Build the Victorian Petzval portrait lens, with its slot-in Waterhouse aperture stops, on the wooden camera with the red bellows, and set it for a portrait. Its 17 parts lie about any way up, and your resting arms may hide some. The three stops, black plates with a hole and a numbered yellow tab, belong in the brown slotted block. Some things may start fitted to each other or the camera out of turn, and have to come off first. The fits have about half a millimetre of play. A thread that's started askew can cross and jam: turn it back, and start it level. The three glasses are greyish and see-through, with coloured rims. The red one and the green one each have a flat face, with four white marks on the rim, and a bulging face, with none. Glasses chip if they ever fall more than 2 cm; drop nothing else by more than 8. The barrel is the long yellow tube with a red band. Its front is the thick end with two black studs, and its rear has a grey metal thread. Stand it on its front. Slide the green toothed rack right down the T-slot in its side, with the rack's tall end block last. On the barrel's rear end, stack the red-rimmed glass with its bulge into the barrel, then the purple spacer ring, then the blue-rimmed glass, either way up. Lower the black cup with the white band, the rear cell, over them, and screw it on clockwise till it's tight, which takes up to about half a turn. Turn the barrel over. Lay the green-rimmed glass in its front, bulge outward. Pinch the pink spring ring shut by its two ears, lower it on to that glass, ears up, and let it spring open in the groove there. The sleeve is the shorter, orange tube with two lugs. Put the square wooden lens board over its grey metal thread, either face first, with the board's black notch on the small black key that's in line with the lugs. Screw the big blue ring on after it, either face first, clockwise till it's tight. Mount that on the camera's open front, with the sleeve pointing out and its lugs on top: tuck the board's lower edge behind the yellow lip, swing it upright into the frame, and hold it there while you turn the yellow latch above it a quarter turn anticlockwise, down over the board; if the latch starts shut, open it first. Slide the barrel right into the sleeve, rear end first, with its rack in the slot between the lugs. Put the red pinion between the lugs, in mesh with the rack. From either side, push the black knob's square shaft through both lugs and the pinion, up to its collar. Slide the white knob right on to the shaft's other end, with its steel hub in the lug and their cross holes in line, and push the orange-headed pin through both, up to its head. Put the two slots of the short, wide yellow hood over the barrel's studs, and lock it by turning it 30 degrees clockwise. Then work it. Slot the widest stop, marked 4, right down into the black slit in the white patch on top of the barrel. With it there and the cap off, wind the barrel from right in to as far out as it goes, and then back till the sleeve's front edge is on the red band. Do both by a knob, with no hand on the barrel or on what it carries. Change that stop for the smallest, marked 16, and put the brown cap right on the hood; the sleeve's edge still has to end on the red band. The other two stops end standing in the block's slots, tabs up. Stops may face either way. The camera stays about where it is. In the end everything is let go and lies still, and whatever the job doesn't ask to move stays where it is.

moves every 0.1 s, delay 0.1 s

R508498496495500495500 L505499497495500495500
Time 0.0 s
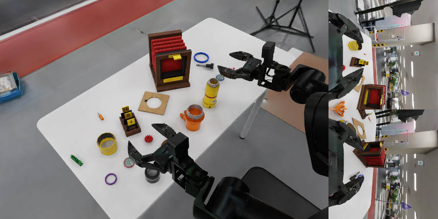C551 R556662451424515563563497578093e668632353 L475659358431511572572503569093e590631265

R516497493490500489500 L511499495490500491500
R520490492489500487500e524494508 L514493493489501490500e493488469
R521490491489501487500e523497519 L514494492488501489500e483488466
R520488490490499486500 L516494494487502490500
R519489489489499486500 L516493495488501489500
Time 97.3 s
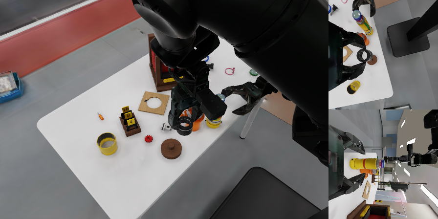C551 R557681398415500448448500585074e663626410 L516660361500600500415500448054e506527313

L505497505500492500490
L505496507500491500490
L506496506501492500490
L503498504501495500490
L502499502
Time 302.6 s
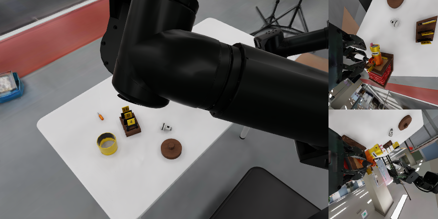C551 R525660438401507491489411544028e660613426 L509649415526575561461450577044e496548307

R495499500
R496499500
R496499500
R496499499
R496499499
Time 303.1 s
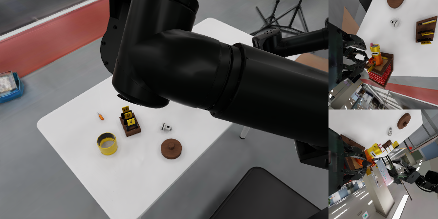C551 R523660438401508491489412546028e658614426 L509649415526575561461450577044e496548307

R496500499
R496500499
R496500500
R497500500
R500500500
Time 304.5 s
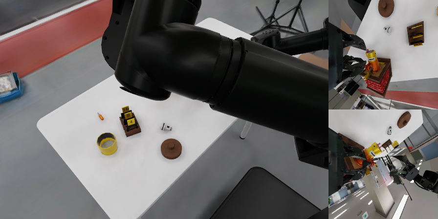C551 R522660437401508491489412546028e657614426 L507655410526582551473455585044e497548310

L491529480490510508500
L491529479489511508500
L491529478489511508500
L491528479489511508500
L491528479489510508500
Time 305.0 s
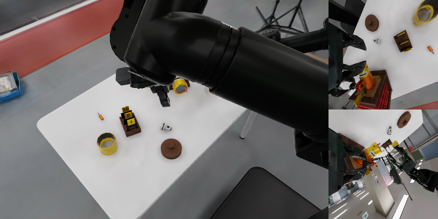C551 R522660437401508491489412546028e657614426 L502671398520594527499472596044e499550319

L495517489494506505500
L496515490495505504500
L494517488494506505500
L495517487493506505500
L497512491495505503500
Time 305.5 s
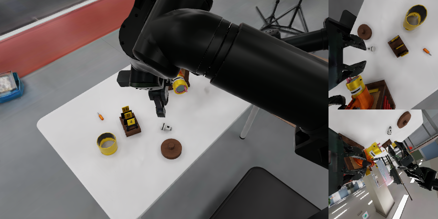C551 R522660437401508491489412546028e657614426 L499680391513598513513485598044e501553325

L497509494497504502500
L497509493497503503500
L498509493497503503500
L499508495497503502500
L498507495497502502500
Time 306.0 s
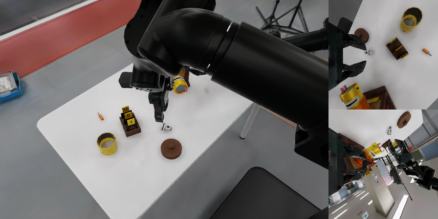C551 R522660437401508491489412546028e657614426 L498684388509599507520492598044e503555329

L498507495497502502500
L498507495497503502500
L498505497
L499502498
hold
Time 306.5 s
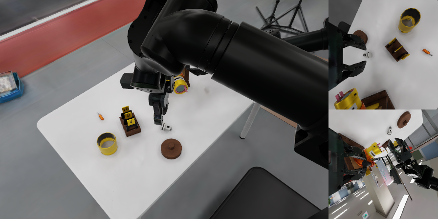C551 R522660437401508491489412546028e657614426 L497686386507600503524496597044e504557331

hold
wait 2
L500510500498499500500
L501517500497498501500
L503516500
L502513500
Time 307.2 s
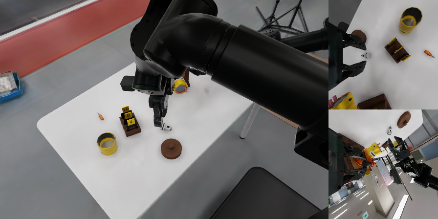C551 R522660437401508491489412546028e657614426 L497690386506600500522498597044e505559332

L500511501499500500500
L501510501
L501507500e498510497
L501507500e497509496
L502507502
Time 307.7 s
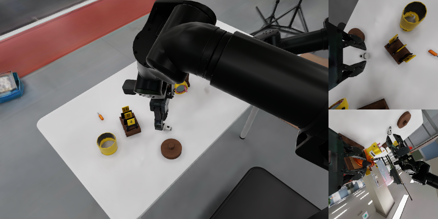C551 R522660437401508491489412546028e657614426 L497695385505600498523500597044e505564333

L501508501
L500508501
L501505502
L502502502
L501500502
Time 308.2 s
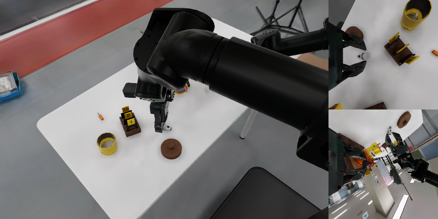C551 R522660437401508491489412546028e657614426 L497698385505600498522500597044e505567333

L501500502500499500460
L501500502500499500460
L501500501500500500466
L501500501500500500474
L501500501501500500474
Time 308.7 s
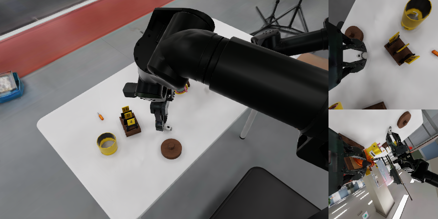C551 R522660437401508491489412546028e657614426 L497698386505600498522501598028e505567333

L501500501501500500474
hold
hold
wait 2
L500486501
L499473502
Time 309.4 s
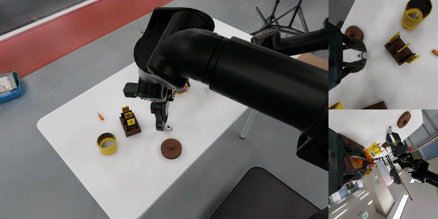C551 R522660437401508491489412546028e657614426 L498698386506600499522500598028e505566333

L495467514508498499490
L494469524516496498490
L494475526518495498490
L496479527518495497490
L496481527518496497490
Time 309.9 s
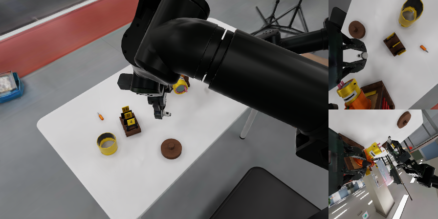C551 R522660437401508491489412546028e657614426 L496684395508598521516478596028e501557325

L495482526518496497490e497492491
L495482526518495497490e498493494
L493483524516495498490
L494483524517495498490
L495483526518496497490
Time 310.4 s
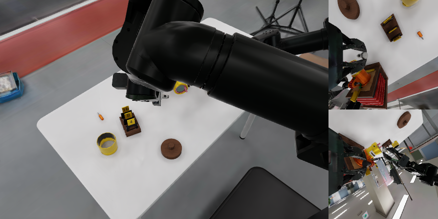C551 R522660437401508491489412546028e657614426 L493675410509584553507447584028e499555320

L497484525517496496490
L495484525517495497490e500506501
L495483526518495497490e501507505
L495485524517495498490
L494488523516495498490
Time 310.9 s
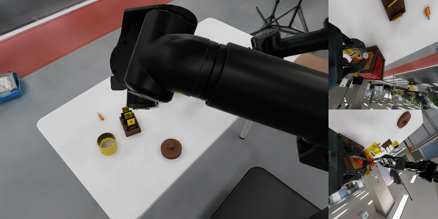C551 R522660437401508491489412546028e657614426 L491664424508561579497421561028e498559318

L496487523516496497490
L497493513509498498490
L499500503e502501504
Le502497504
hold
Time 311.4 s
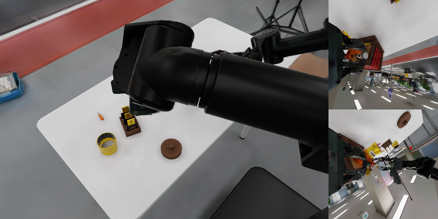C551 R522660437401508491489412546028e657614426 L490660431506546588492412547028e498565319

hold
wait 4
L503501499
L505501499
L506501499
L505501500
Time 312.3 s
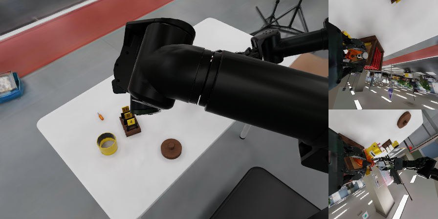C551 R522660437401508491489412546028e657614426 L491661431505546588493412547028e498564319

L504500500
L502500500e502496504
Le502496504
hold
hold
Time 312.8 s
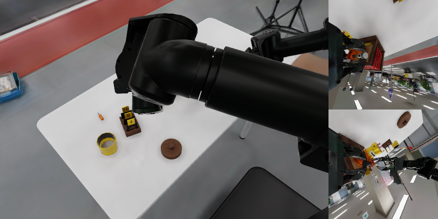C551 R522660437401508491489412546028e657614426 L492661431505546588493412547028e498563320

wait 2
L502500501
L505500501
L507500501
L507500502
L506500502
L507500502
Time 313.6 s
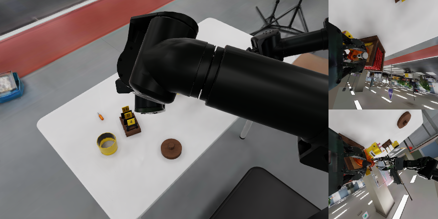C551 R522660437401508491489412546028e657614426 L493661431505547588493412547028e499563321

L509498500
L512497497500502499490
L511498497
L500500500500500500490
L500500500
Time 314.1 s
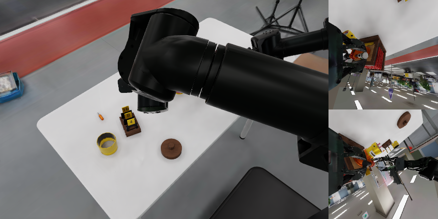C551 R522660437401508491489412546027e657614426 L495660431505546588493412547028e498562321

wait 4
L501501500500501498490
L501502501500503497490
L501502502500503497490
L502502502499502497490
L503502502
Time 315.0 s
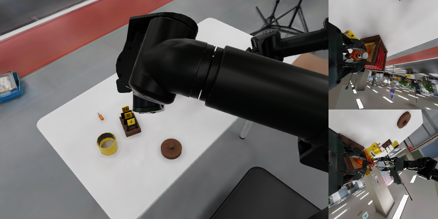C551 R522660437401508491489412546027e657614426 L496660431510546588491412547028e498563321

L504501502
L505501501
L505500501
L506500501
L506501501e503497507
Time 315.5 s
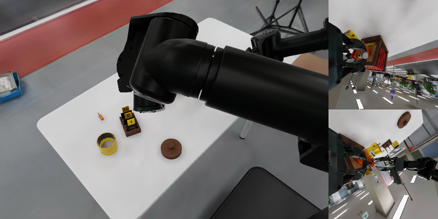C551 R522660438401508491489412546027e657614426 L497660432510547588490413548028e499563321

L506501502e503497507
L505500501
L504500501
L505500501
L504500501
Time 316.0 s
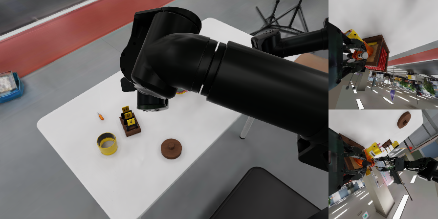C551 R522660438401508491489412546027e657614426 L500660433510547588490413548028e499562323

L503500501
L503501500
L503501500
L503501500
L503500501
L503500501
L503500500
L503500500
L504500500
L504500500
L504500500
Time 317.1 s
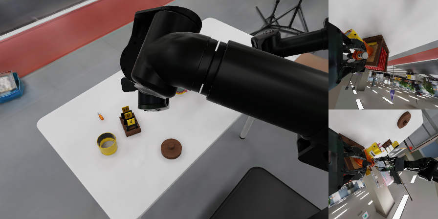C551 R522660438401508491489412546027e657614426 L500660433510547588490413548028e499562323

L505500501
L506500501
L505500500
L505500500
L505500501
L505500501
L505500501
L505500501
L505500501
L505500501
L500500500500500500490
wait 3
L501500500500500500516
L501500500500500500516
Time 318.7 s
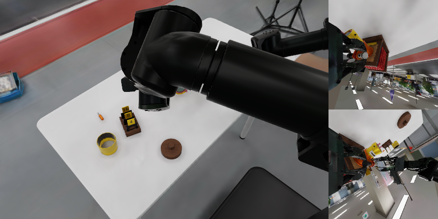C551 R522660438401508491489412546027e657614426 L500660433509547588490413548028e500561323

L501500500500500500514
L498499501500500500506
L497499501
L496500501
L497500500
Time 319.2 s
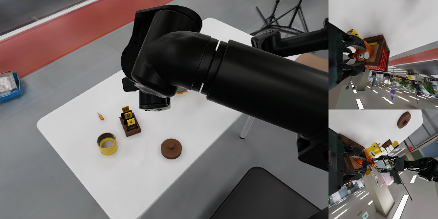C551 R522660437401508491489412546027e657614426 L501660433510547588490413548042e499561323

L498500500
L498500500
L497500500
L497500500
L497500500
L497500500
L497500500
L497500500
L498500500
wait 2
L497494488
L496488476
L493481468500498499500
L494477466500497498500
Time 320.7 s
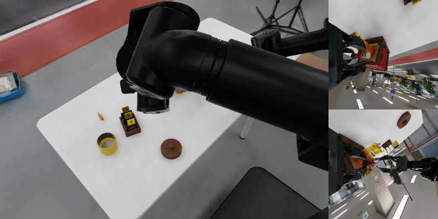C551 R522660437401508491489412546028e657614426 L500657426510547588490413548042e498557318

L493470465501493494500
L492465465501488491500
L487476473501486489500
L484488480502486487500
L478503485501486487500
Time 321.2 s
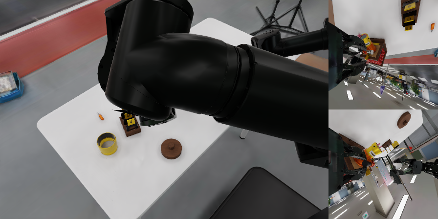C551 R522660437401508491489412546028e657614426 L496645412502545589472415544042e495547301

L476511489501486487500
L475516492501486488500
L474517492501485488500
L474516492501485487495
L474516492501486487495
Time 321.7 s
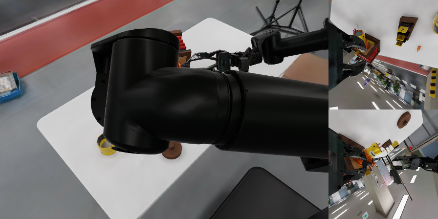C551 R522660437401508491489412546028e657614426 L483650406488545589440425529041e493554294

L474517492500486487494
L474517492500485487500
L474516493501486488500
L475517493501486488500
L474517492501485488500
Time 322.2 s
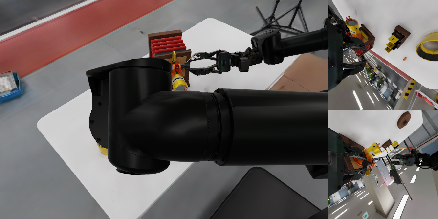C551 R522660437401508491489412546028e657614426 L469658402476548584419442509036e493562291

L475517492501486488500
L474517492501486487495
L474517492501486487495
L474516492501486488495
L474516492501485488500
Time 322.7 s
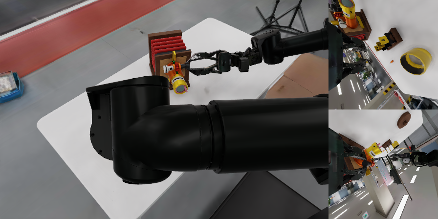C551 R522660437401508491489412546028e657614426 L456667398466553578408463485032e493568292

L474516493501485488500
L475516493500486488500
L475517493500486488500
L475516493501486488500
L480521494501488489495
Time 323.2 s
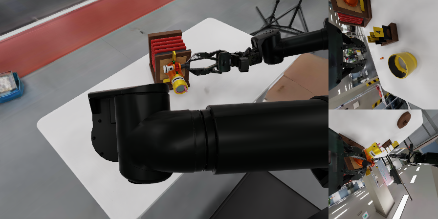C551 R522660437401508491489412546028e657614426 L443675394459561568410485460030e494574294

L484523495500490491495
L489523496500492493500
L494514498500495496500
L498512498500497498500
L499512500500498498500
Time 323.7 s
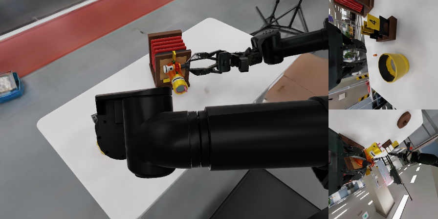C551 R522660437401508491489412546028e657614426 L436684392458565563415497447026e495580298

L500513499500498498500
L500511499
L500510499500498499500
L500509500
L500508500500499499500
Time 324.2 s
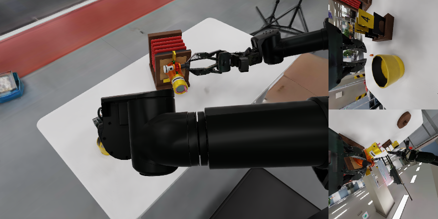C551 R522660437401508491489412546028e657614426 L436689392458566562417499444026e496583301

L500508499
L500505499500499499500
L500503500
hold
hold
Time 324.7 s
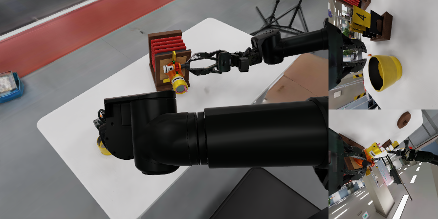C551 R522660437401508491489412546028e657614426 L436691392458567561417500443026e497585302

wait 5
L497506505499499500500
L494510509
L495510510499499500500
L494509506499499500495
L495508506500500500495
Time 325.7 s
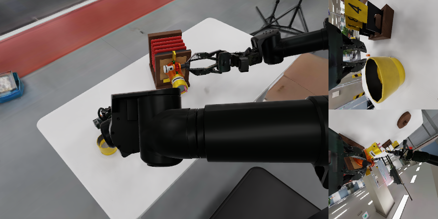C551 R522660437401508491489412546028e657614426 L435695395457568560418500442025e499589307

L495507504
L497505502
L497504503
L497504504
L497505504
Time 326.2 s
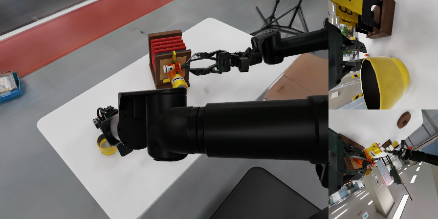C551 R522660437401508491489412546028e657614426 L433697398457568560418500442021e502593312

L498505502
L499502501
L499501500
L499500500500499500479
L500500500500499500479
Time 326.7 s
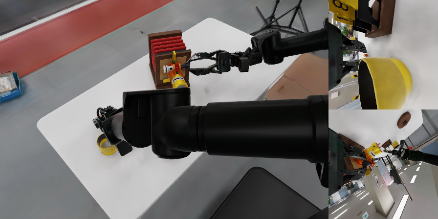C551 R522660437401508491489412546028e657614426 L432699399457568560418500442018e503595314

L500500500500500500487
L500500500500500500491
L500500499500500500491
L500500499500500500491
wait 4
L501488496
L503476492
L505465489500500499491
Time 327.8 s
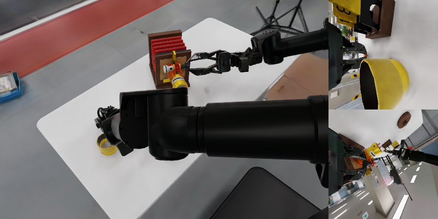C551 R522660437401508491489412546028e657614426 L433697397457568559419500442011e501591310

L508460487
L519459485500502496491
L529459484499503494491
L530466497498503493491
L530473511498503493491
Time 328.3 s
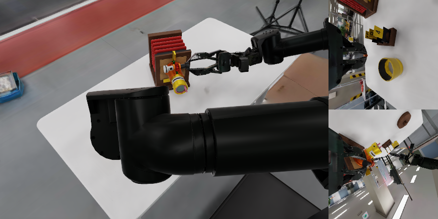C551 R522660437401508491489412546028e657614426 L442679389463573558418504443011e494574294

L529477516498503493491
L528478515499503493491
L527478515499503493491
L528479515498503493491e500482508
L528478516498503493491e500482510
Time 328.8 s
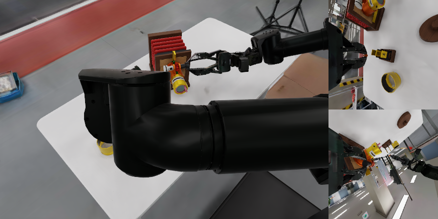C551 R522660437401508491489412546028e657614426 L458670395477579556416514447011e493565293

L528479515498503493491
L527480514497503493491
L515487510499502497491
L515486511500502497491
L524486509498502494491
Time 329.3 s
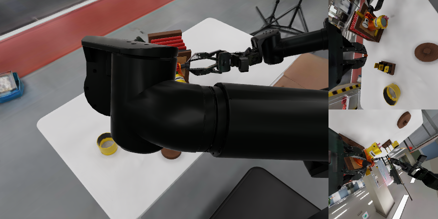C551 R522660437401508491489412546028e657614426 L471661401489583554416522450011e493558298

L529480515498503493491
L528478516498503493491
L526479515498503493491
L526480515498503493491
L527480515498503493491
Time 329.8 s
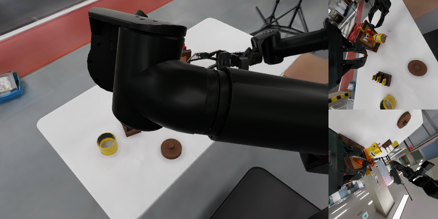C551 R522660437401508491489412546028e657614426 L486653406504587550418531452011e494554304

L527480515498503493491
L527480515498503493491
L515488510499501497491
L514496512499501497491
L519501513498502495491
